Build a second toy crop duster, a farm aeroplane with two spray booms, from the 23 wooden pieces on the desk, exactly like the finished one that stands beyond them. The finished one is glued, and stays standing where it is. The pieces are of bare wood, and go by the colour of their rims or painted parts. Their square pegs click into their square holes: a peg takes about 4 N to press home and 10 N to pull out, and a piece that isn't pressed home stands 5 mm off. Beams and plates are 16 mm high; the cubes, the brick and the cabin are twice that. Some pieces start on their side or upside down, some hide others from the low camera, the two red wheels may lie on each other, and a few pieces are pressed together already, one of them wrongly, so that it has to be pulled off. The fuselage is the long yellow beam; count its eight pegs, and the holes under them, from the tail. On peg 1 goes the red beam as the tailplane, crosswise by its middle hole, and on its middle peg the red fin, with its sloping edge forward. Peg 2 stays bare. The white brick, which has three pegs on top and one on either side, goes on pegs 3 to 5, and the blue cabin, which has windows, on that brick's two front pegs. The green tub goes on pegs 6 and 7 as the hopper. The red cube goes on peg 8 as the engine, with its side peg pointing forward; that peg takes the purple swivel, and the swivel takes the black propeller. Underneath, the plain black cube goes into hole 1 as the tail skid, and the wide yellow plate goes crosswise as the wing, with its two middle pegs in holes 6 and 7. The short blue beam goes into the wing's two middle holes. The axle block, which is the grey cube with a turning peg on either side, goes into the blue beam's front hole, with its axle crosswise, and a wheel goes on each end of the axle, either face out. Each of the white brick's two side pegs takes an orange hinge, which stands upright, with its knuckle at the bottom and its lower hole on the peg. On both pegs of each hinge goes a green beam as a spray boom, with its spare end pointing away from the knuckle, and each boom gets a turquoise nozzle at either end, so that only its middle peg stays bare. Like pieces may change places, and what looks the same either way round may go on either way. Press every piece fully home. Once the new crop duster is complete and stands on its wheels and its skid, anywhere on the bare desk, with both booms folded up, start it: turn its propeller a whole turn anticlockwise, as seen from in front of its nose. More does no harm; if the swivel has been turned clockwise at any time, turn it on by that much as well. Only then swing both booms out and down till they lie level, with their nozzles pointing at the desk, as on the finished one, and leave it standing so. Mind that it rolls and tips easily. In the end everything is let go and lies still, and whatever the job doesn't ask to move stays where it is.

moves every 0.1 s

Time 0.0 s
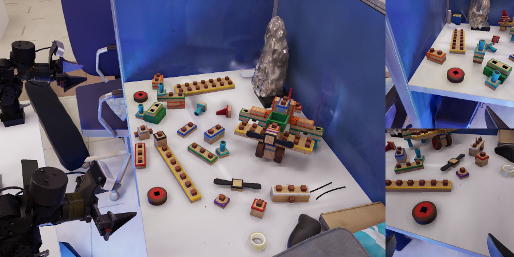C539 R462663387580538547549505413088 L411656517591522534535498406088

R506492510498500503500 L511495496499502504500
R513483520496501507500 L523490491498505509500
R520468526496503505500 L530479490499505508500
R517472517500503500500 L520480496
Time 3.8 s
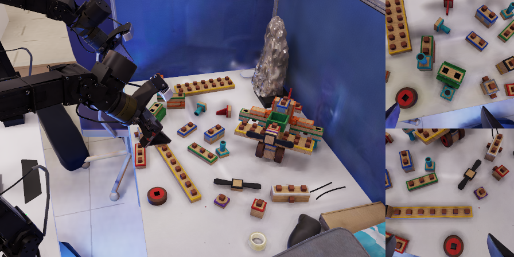C539 R482637417562573529543499410088 L452644501567574500499500400080

L501533500501512502491
L501535499501514502491
L500533499500513502494
L500533500500513502490
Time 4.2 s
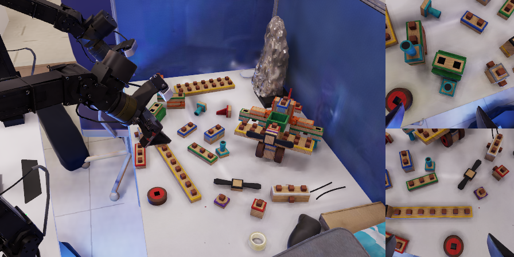C539 R482637417562573529543499410088 L452656501563577491485500401070

L501532499500513501491
L500532499500512502495
L500519498500508500500
L500515499500507500490
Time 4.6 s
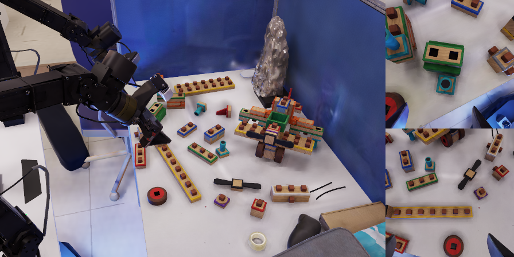C539 R482637417562573529543499410088 L451666502560578484473500404061

L500515499500507500490
L499518499500507501494
L499515499500506501500
L500511498499505501500
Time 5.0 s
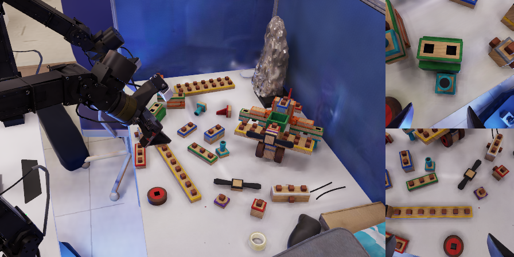C539 R482637417562573529543499410088 L451671502558579480466501406054

L499510498499504501500
L499510498499503501500
L499510499499503500500
L499511499499504501500
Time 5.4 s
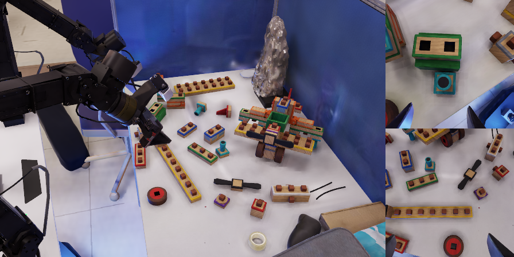C539 R482637417562573529543499410088 L451674502556580478463501407054

L499508498499503501500
L499504498
L500501498
L500501498
L500501498
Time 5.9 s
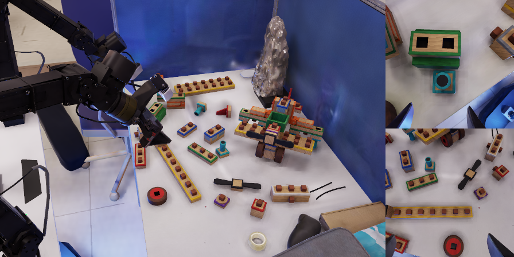C539 R482637417562573529543499410088 L451675502555580477462501408054

L500501498
hold
hold
hold
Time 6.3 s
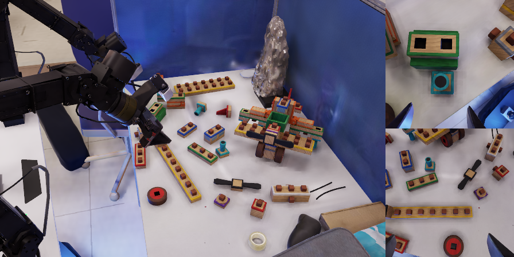C539 R482637417562573529543499410088 L451675502555580476461500408054

hold
L505510498
L510517496
L510517495
L510513496
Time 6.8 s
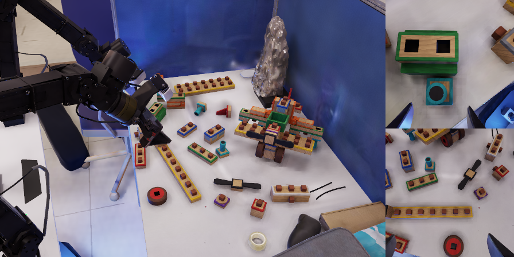C539 R482637417562573529543499410088 L454680500555580475460499408054

L509511498
L508510499
L507507500
L506506500
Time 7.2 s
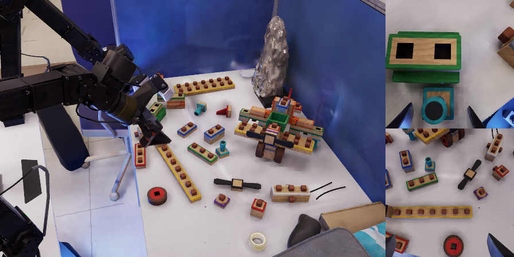C539 R482637417562573529543499410088 L456684499555580475460499408054

L506506499
L504503500
L504503500
L504504500
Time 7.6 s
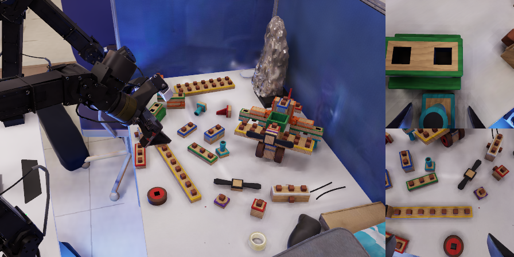C539 R482637417562573529543499410088 L458686499555580475460499408054

L503505500
L502502500501499499492
L502500501501499499492
L500500501501499500495
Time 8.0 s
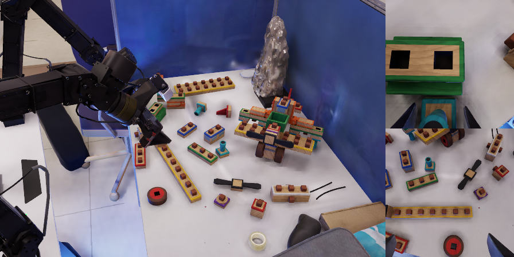C539 R482637417562573529543499410088 L459686498556579476460500408046

hold
hold
hold
L499501500500500500460
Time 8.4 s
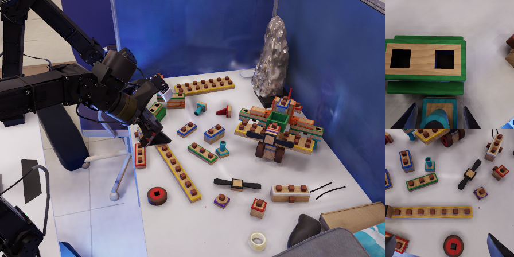C539 R482637417562573529543499410088 L459687499556579476461501408046

L499500500500500500460
L500500500500500500468
L500499500500500500470
L501499500500500500470
L500500500500500500470
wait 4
L500485500
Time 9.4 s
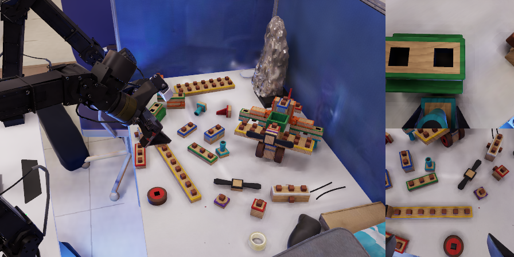C539 R482637417562573529543499410088 L458687499555580476461500408031

L500470500
L507457494500502499490
L511456488500503500490
L515468480499505501490
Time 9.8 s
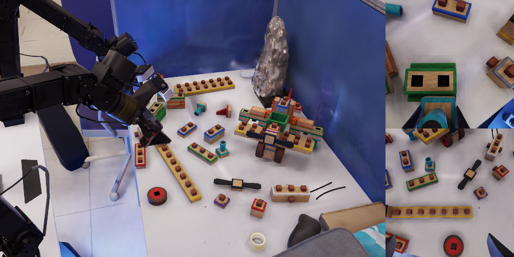C539 R482637417562573529543499410088 L461673497556579475459501409031

L518478477499505501490
L521484476500506502490
L523490475500506502490
L525494474500506501490
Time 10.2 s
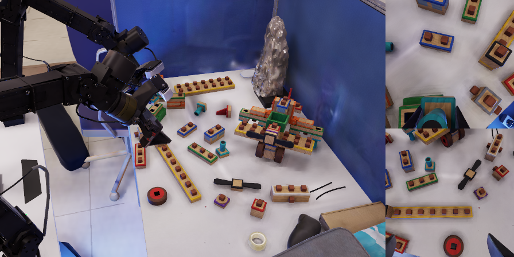C539 R482637417562573529543499410088 L471665486554579470451501413031

L526498473500506501490
L516500483500504501490
L517500484500504501490
L522500480500505501490
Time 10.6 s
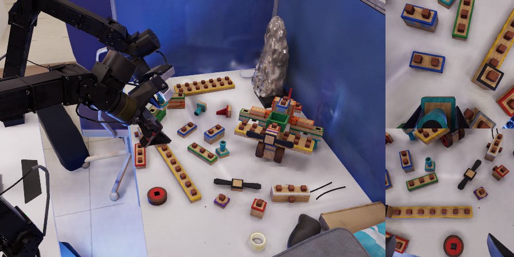C539 R482637417562573529543499410088 L479664479551579467446500416031

L527500472500508500490
L516501481500506500490
L516503482500505500490
L522502479500506500490
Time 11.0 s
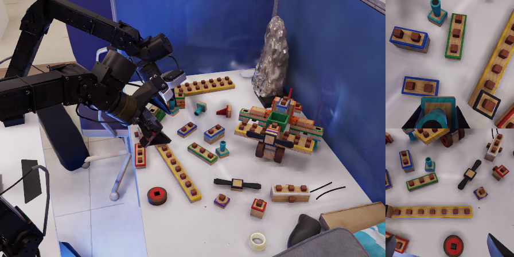C539 R482637417562573529543499410088 L487664471549579464441500420031

L525503473500508500490
L515504480500506501490
L511505485499505501490
L512505487499504500490
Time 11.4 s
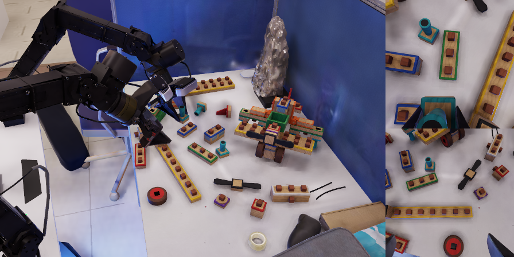C539 R482637417562573529543499410088 L494665464547579461436500423031

L511506486499505500490
L508506487500505500490
L507504489500504500490
L506503492
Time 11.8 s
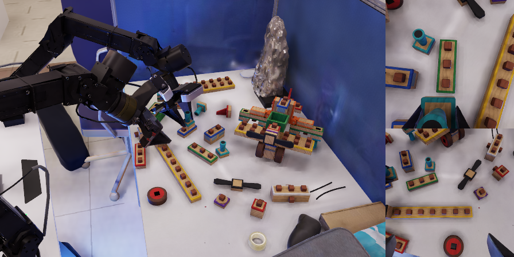C539 R482637417562573529543499410088 L497667460545579460433500426031

L505503493
L505503493499503500490
L506503493
L505503493500503500490
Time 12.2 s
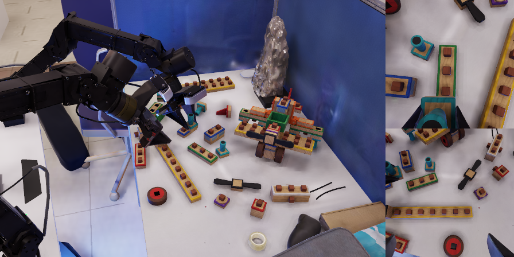C539 R482637417562573529543499410088 L500668458545579459432500427031

L502502494
L500501496
L500501498
hold
hold
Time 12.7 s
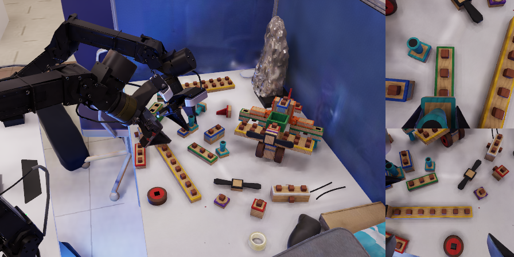C539 R482637417562573529543499410088 L500669457544580458431500428031

hold
hold
hold
hold
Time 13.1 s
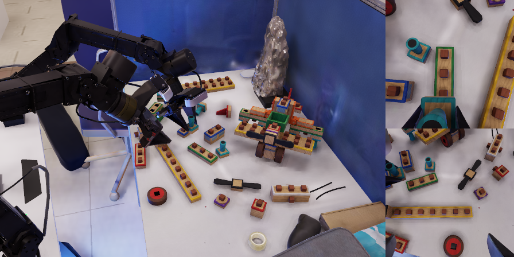C539 R482637417562573529543499410088 L500669457544580458431500428031

L503508497
L505515496
L504517495
L503514495
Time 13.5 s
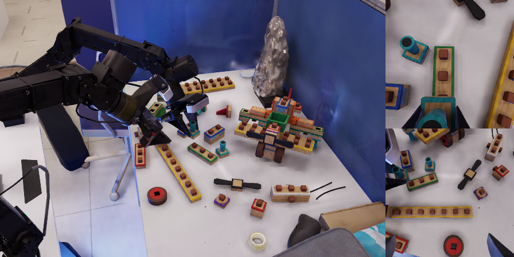C539 R482637417562573529543499410088 L501673456544579458430500428031

L503511496
L503511497
L502511498500500501490
L502509498
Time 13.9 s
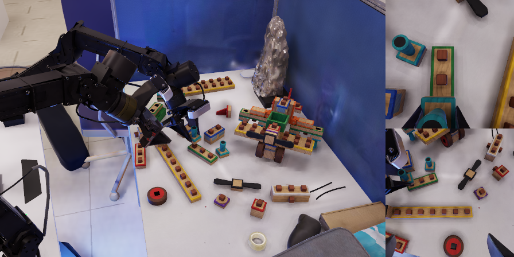C539 R482637417562573529543499410088 L502677455543580458430500429031

L501506498
L500505498
L501506498
L500505499
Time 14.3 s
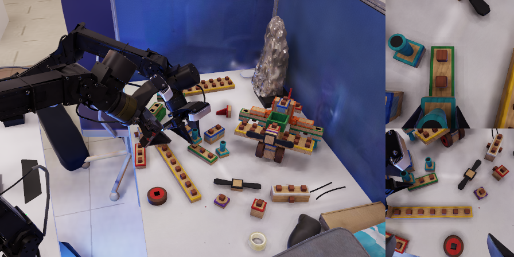C539 R482637417562573529543499410088 L502679454543579458430500429031

L499504500
L499502500
hold
hold
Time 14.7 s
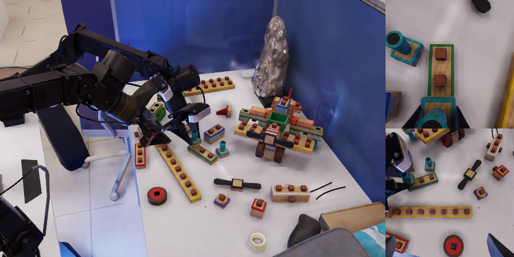C539 R482637417562573529543499410088 L502680454543580458430500429031

hold
hold
hold
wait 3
L500500500
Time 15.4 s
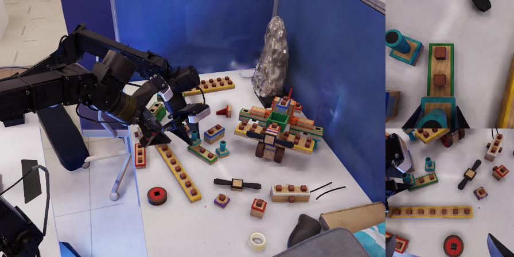C539 R482637417562573529543499410088 L502681454543580458430500429031

L500501500
hold
L500500500
L500501500
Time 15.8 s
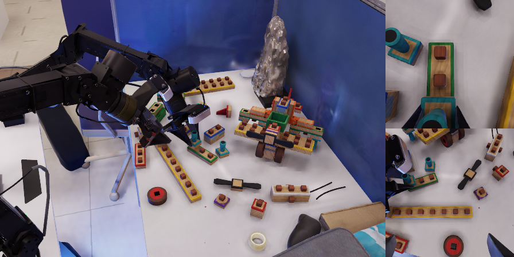C539 R482637417562573529543499410088 L502681454543580458430500429031

L501501500
L501501500
L501503500
L499507500500500501490
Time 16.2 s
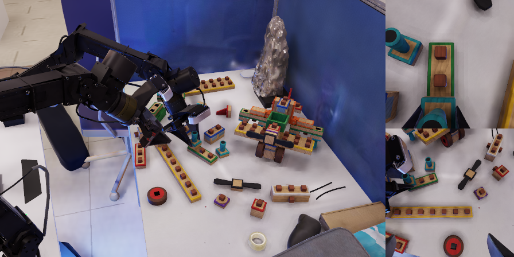C539 R482637417562573529543499410088 L502682454543580458430500429031

L497513501501499502490
L496515501501499503490
L494517502502499505490
L493518503502500506490
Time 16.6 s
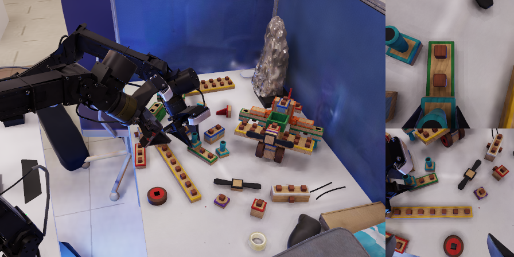C539 R482637417562573529543499410088 L502682454543579457430500428031

L491521503502500506490
L490522503503499506490
L490522504503499507490
L491519504503499506490
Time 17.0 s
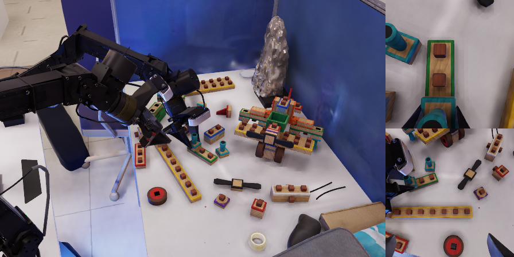C539 R482637417562573529543499410088 L502683454543580457430499429031

L492518504503499506490
L495512502502500504490
L497506501501500502490
L499502501501500501490
L501499500501500499490
hold
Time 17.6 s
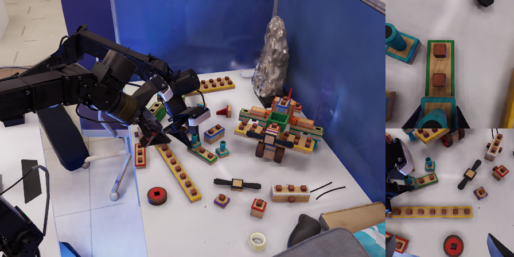C539 R482637417562573529543499410088 L502683454543580457430499429031

hold
hold
hold
L500501501500499500515
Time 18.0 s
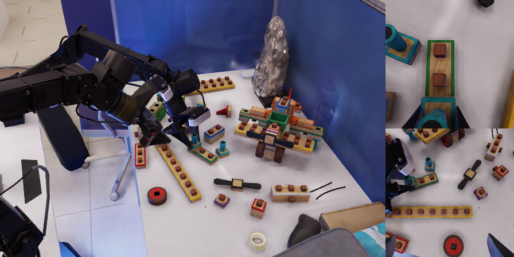C539 R482637417562573529543499410088 L502683454543580458430500429031

L500501501500500500515
L500500501500500501513
hold
hold
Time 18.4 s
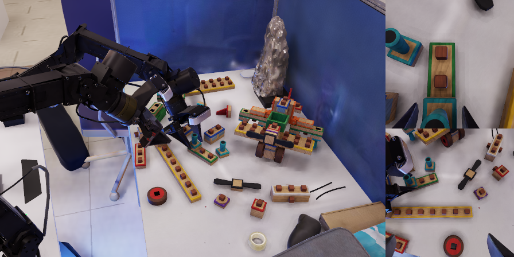C539 R482637417562573529543499410088 L502682454544579458430500428044

L498504501
L499504501
L495496504
L492488507
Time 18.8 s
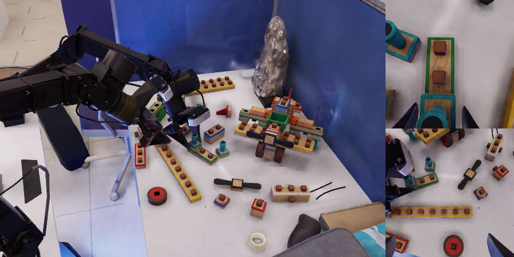C539 R482637417562573529543499410088 L501683455542581458430499428044

L487470512
L485454516
L490465511
L495484504
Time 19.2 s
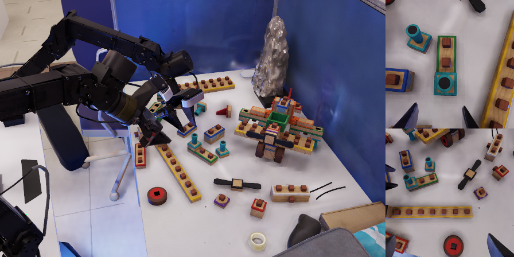C539 R482637417562573529543499410088 L497672460544580458431500428044

L497499498
L498499497
L500497497
L500497497
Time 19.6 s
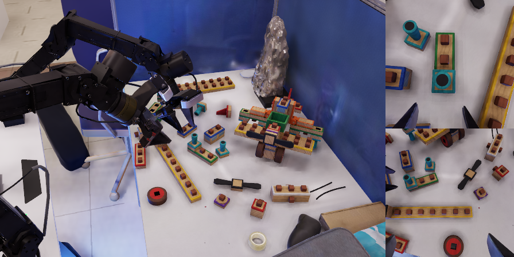C539 R482637417562573529543499410088 L497672460543580458431499428044

L500497498
L500498499
hold
hold
L488494507500498498500
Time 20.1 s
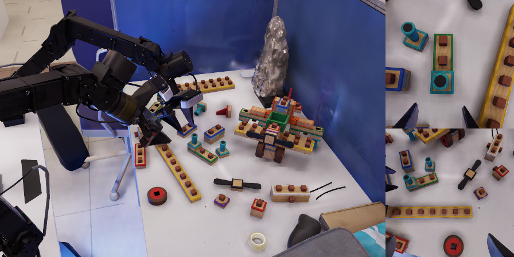C539 R482637417562573529543499410088 L495672460542580458430499428044

L476490515500496497500
L477486519500495496500
L480485522500494495500
L476488523501494496500
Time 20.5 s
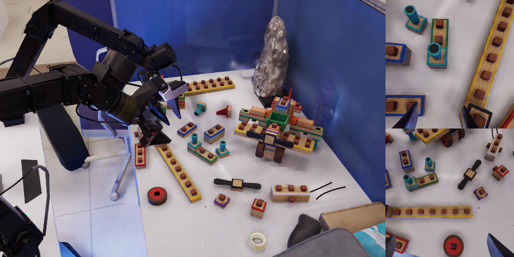C539 R482637417562573529543499410088 L485668466546579459433501426044

L476490521501494497500
R503506514501497499500 L479489520501494496500
R507512527502494498500 L478490520500495496500
R509516536503492498500 L476491521500494497500
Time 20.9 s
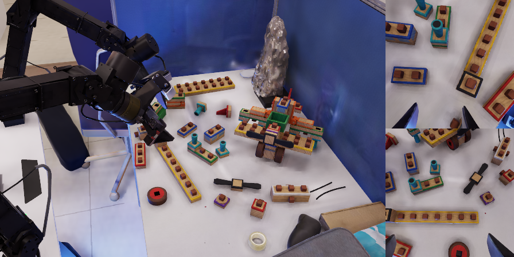C539 R483640422562572532546500411088 L475663472551577462437503422044

R506511525502494498500 L486493515500496497500
R505510526502494498492 L485494513500496498500
R507512531502494498492 L480494516501495498500
R508516537502492498495 L474491520501495498500
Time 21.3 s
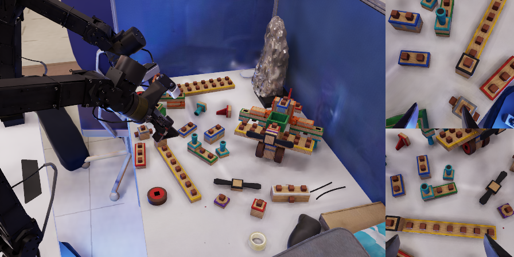C539 R486646433560570537553500415081 L467660477554576464440505420044

R506507526502494498500 L485493515500496497500
R506506526503494498495 L485495515500496498500
R508509531503493497495 L480495516500496498500
R508515538503492497500 L474492519500495498500
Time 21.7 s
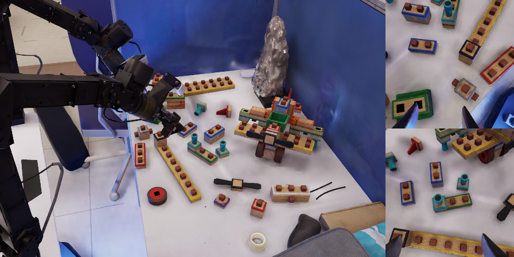C539 R489650443559568543559501419076 L460657483559574467444507417044

R505509527502494498500 L483495512500497498500
R506506527503494498495 L494500505
R508508531503493497495 L499503501
R508514538503492497500 L500503502
